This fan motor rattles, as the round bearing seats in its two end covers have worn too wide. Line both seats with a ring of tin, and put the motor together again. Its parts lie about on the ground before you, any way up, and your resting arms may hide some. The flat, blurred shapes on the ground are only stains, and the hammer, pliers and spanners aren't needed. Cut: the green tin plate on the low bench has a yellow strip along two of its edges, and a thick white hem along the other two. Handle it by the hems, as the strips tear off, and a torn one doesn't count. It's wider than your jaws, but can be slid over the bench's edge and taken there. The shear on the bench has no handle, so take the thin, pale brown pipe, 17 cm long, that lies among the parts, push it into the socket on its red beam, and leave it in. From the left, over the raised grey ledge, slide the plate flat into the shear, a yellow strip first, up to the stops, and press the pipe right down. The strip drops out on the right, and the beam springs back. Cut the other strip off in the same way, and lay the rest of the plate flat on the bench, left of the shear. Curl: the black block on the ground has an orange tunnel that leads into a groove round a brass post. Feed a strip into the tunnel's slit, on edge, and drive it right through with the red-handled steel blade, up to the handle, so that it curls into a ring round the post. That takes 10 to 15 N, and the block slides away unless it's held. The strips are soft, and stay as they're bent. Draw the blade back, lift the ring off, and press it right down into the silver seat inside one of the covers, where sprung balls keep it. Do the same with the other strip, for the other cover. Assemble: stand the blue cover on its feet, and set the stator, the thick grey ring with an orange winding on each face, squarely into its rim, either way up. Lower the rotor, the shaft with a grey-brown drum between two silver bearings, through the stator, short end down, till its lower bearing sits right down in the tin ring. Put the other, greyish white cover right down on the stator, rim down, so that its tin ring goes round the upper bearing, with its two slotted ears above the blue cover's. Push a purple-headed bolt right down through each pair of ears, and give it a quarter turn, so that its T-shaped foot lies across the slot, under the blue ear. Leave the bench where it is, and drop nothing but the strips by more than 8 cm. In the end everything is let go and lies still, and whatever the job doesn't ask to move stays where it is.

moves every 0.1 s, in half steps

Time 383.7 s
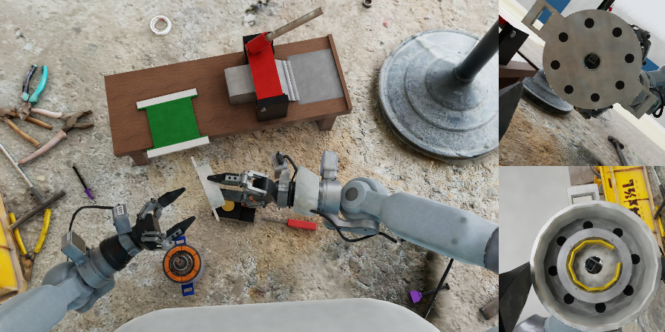C573 R479733307401505513504600491086e612672261 L473735303583479552529437428101e386675218

L498496506
L498498504
L498498504
L498498504
L498498504
L498498504
L500498504
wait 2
L515494511
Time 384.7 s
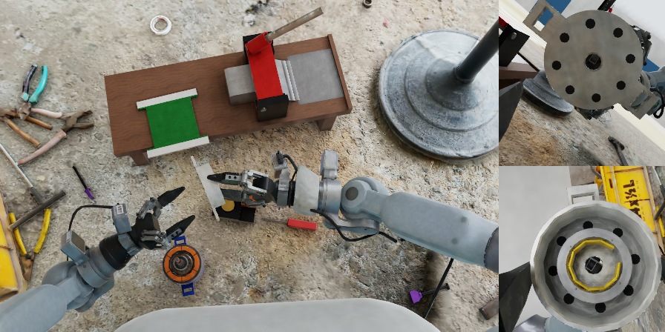C573 R479732308401505513504600492086e612672261 L473735304583479552530437428101e386676219

L527492518502498502500
L531486518
L527490512
L524494508e511512489
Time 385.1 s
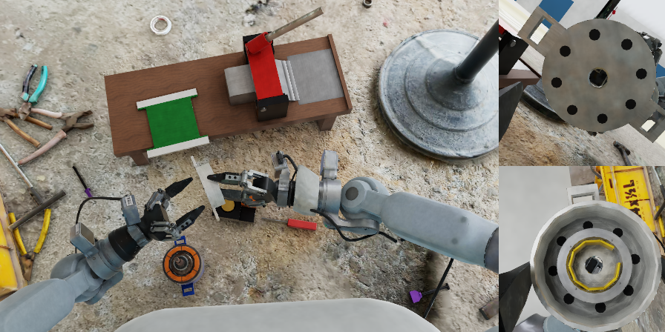C573 R479732308401505513504600492086e612672261 L478734307582480553531438428101e387677220

L522496504e511512485
L511494511
L511494511
L513494509
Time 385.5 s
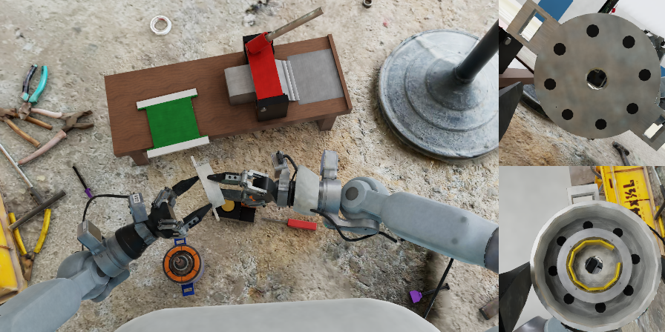C573 R479732308401505513504600492086e612672261 L480733309582480553531438428101e388678218

L513494509
L510496505
L506498500e507506488
Le505506488
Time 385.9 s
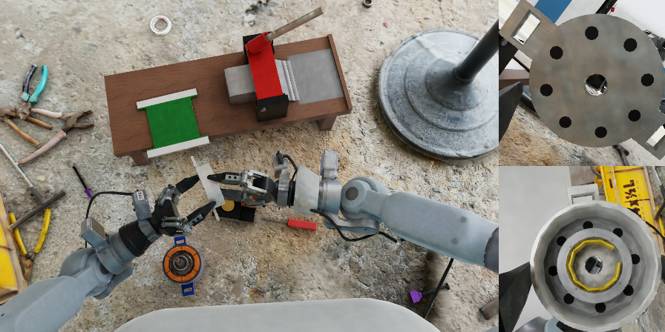C573 R479732308401505513504600492086e612672261 L482733309583480552530438428101e389679218

L500498502500498500460
L500498502500500500460
L500496500500500500460
L498498500500500500460
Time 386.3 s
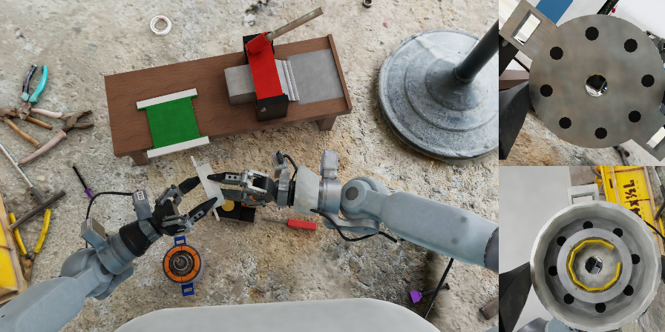C573 R479732308401505513504600492086e612672261 L482733310582480553531438428086e389679217

L498498500500500500460
L500498500500500500460
hold
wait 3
R500502500500500500516
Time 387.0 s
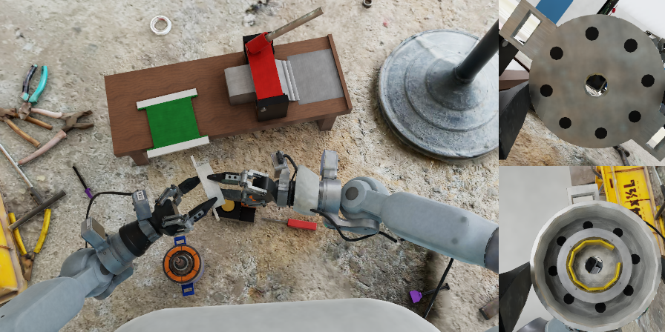C573 R479732308401505513504600492086e612672261 L482733309582480553531438428086e389679217

R500502500500500500516
R500502500500500500514
R500502500500500500505
hold
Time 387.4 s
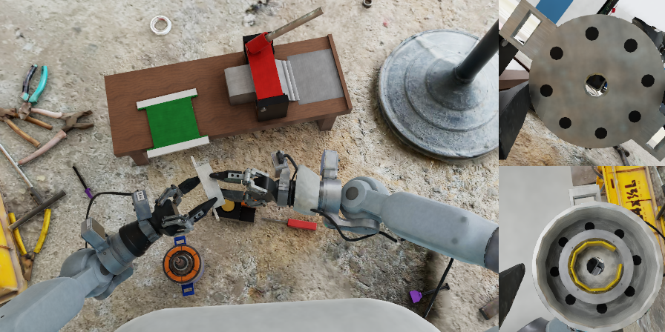C573 R479732308401505513504600492100e613672260 L482733309582480553531438428086e389679217

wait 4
R531502494
R559500490
R569504491500500498500
R537504483517496493500 L491502485495502516490
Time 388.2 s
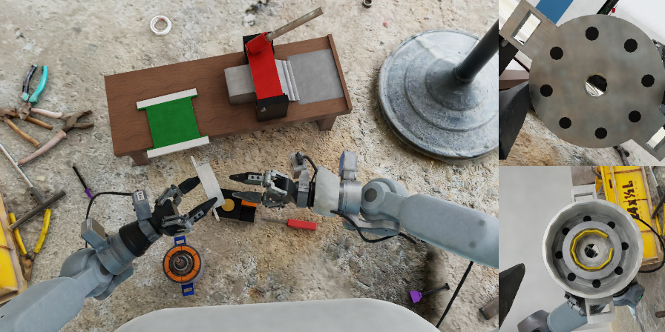C573 R489732306401506513505600495100e617668258 L481733309583482553533438429086e388677217

R516504477531494488500 L484504471490504529490
R504500476535494489500 L485498457488506533490e434418473
R502500478535494489500 L496496450488506533490e444418476
R498502476535494489500 L491490457490506533490
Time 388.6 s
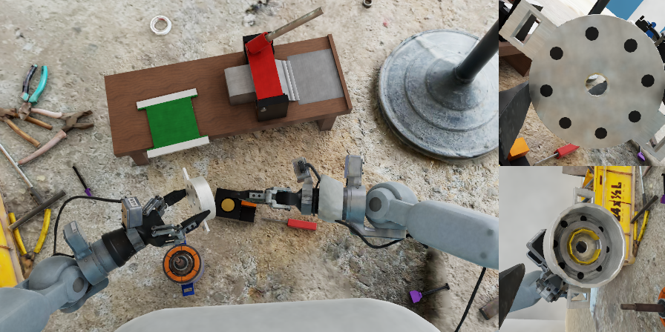C573 R490734302401512511514597521100e620665257 L476735302585509552547442433086e375661213

R498502478535494489500 L489490461490506533490
R500502476535492489500 L491492459490506533490
R500500478535490490500 L493494453488506533490
R500502478533490490500 L493496453488506533490
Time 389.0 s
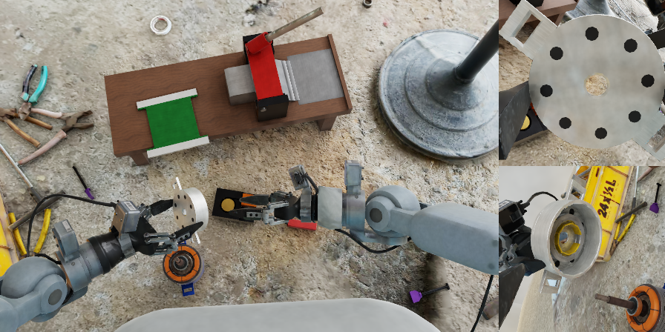C573 R490735297402518508519586547100e622663257 L472734296580536548560451436086e367643213

R500504478535490490500 L494498451488506533490
R500502476535490490500 L491498453487506535490
R500502478533490488500 L492496451487506535490
R500500478533488490500e509494489 L491496457490506533490
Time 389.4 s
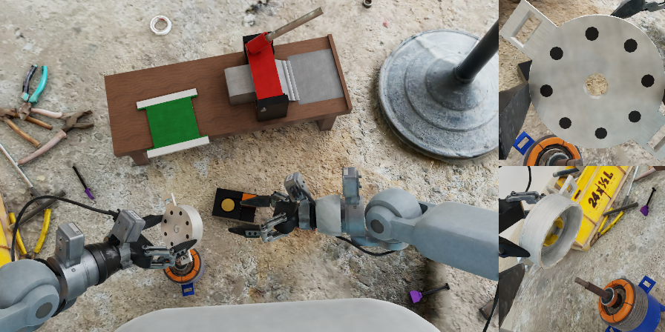C573 R491737293403524505521569569100e624660256 L467735288568561541570463438086e364630214

R500498478535486492500e507496488 L493500461490506533490
R499502480535488492500 L494510468490506533490
R500502478533486492500 L496514476490506533490
R500500476533486492500 L495520486490506533490
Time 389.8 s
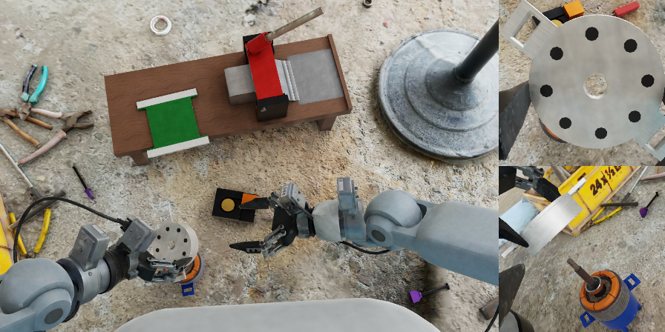C573 R491738289404529502516547587100e625659255 L464739280550581531575477438086e364629215

R499500480535486492500 L499524490492504533490
R498500476533484492500 L499528492492504533490
R498500478529484494500 L503526488492504529490
R499498488518490497500 L504514496497502518490
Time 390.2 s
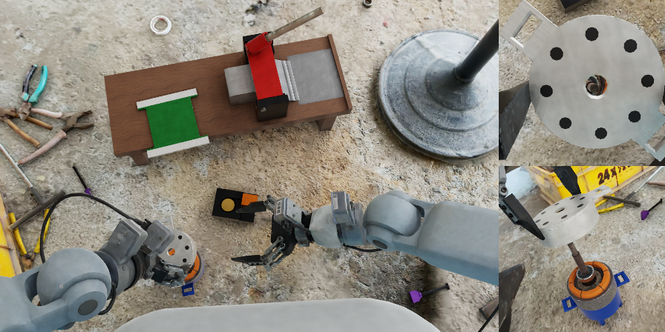C573 R491739285406534499508526596100e626657256 L462745278531592525578491438086e367643218

R501500490514492497500 L504514494495502514490
R501502488516492497500 L497520488493502518490
R499498490516492497500 L497520490495506518490
R501500490512494497500 L495518492495506516490
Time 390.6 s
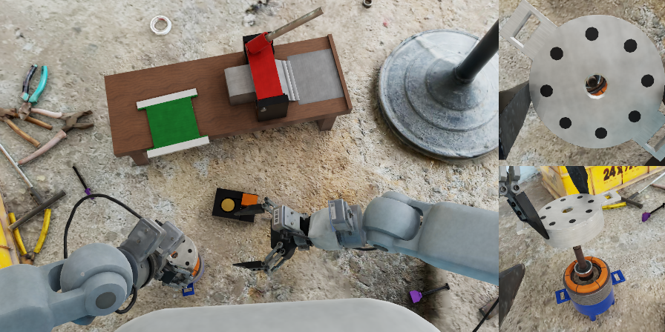C573 R491739283407537497503515599100e626657256 L462747277521596521578497437086e368645229

R500498494508496499500 L494514494497502512490
R501500490512492497500 L496508498
R501500488520490497500 L498506494
R499500486520490497500e505500490 L498504496e498482524
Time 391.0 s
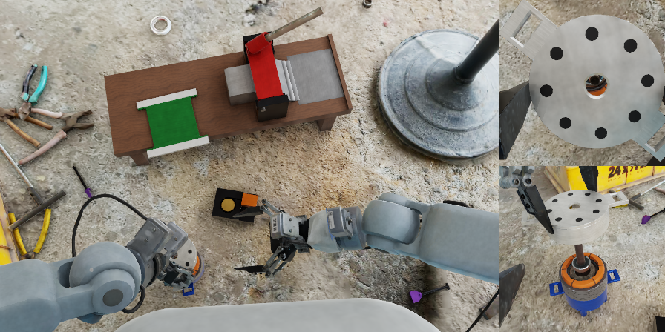C573 R491740281408539496497503600100e627656256 L462748276517596520578499437086e369645234

R501500488510494497500 L498506496e500480530
R498498496 L496504500
L498502500
L498502498
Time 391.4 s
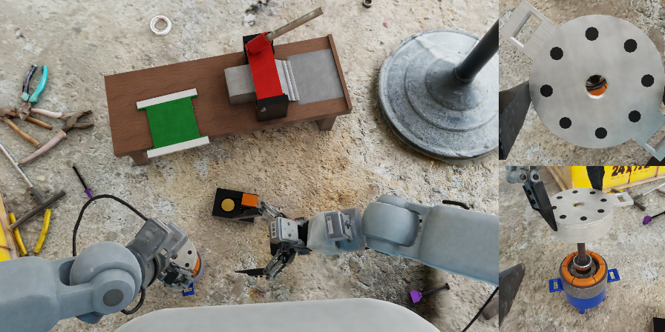C573 R491740281409540496495500600100e627656255 L462748276517597520577499437086e369643237

hold
hold
hold
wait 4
L500514500500502500490
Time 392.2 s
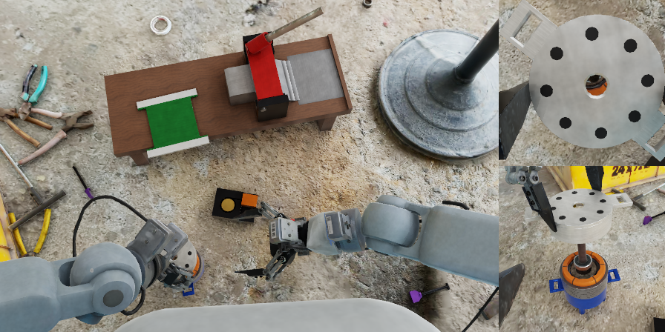C573 R491740280409540496495500600100e627656255 L461749276517596520577500436086e369643238

L500522500
L500524494498502500490
L500520494e503494520
L502518496e504490526
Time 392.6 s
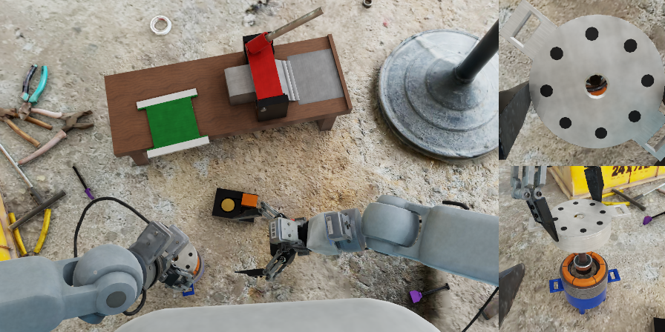C573 R491740280409540496495500600100e627656255 L461753276517597520576499436086e370644240

L500516498
L500514498
L500514500
L502512498e505492520
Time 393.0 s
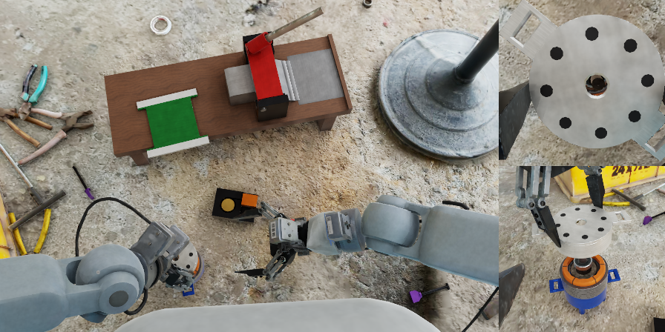C573 R491740280409540496495500600100e627656255 L461756276517597520576499436086e370644242

L502506496e503490518
hold
hold
hold
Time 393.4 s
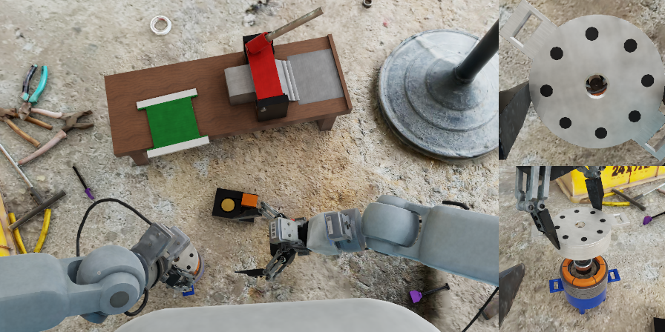C573 R491740280409540496495500600100e627656255 L462756276517597519576499435086e371643244

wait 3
L500504500
L500508500
L500512500
L500516498e505494518
L500516498e506492523
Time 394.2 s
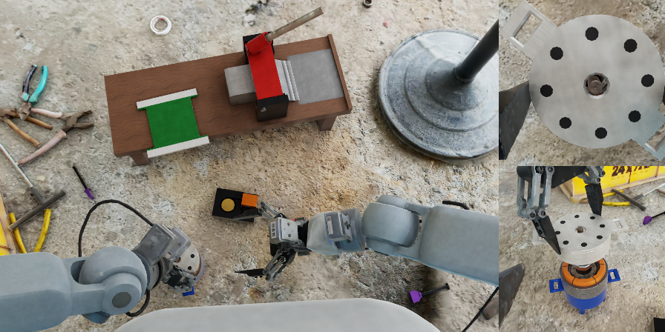C573 R491740280409540496495500600100e627656255 L462759276517597519576499435086e372643246

L498516500
L498510500
L500510500
L500514498
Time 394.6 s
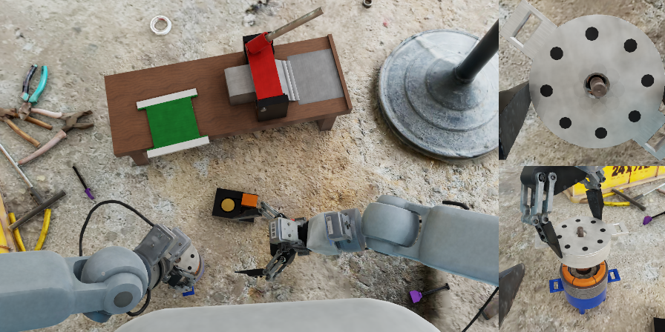C573 R491740280409540496495500600100e627656255 L462761276517597519576499435086e372643248

L500512498e507492521
L500506498e505490518
hold
hold
